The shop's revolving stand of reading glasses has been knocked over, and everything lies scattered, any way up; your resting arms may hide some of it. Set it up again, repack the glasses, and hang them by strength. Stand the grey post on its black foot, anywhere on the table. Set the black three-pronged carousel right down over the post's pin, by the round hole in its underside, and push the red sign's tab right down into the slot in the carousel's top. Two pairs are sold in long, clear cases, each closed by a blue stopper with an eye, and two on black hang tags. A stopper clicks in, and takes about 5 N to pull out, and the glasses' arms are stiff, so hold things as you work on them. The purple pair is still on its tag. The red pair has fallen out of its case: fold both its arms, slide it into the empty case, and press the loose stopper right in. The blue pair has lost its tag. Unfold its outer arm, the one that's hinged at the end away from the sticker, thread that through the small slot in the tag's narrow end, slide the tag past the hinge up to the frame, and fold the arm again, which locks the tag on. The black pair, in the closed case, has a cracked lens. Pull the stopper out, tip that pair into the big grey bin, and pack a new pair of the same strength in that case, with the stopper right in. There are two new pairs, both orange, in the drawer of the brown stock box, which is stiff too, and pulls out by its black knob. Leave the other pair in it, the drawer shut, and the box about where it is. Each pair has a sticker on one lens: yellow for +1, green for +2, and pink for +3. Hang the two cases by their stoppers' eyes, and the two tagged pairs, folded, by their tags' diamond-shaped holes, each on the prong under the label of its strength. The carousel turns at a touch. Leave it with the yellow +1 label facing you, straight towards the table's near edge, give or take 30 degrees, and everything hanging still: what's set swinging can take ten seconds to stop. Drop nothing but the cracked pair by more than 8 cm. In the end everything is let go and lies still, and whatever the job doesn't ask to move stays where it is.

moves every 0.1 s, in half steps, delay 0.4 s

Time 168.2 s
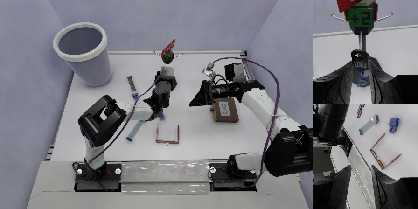C561 R536661344411544514545579542035 L510664390510502599599502490025

hold
hold
hold
L500498502502498500490
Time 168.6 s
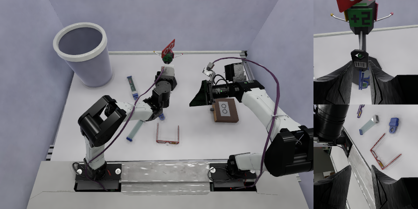C561 R536661344411544514545579542035 L510664390510502599599502490025

L500498506502496500490
L503498508
L503500508502494498490
L499502512
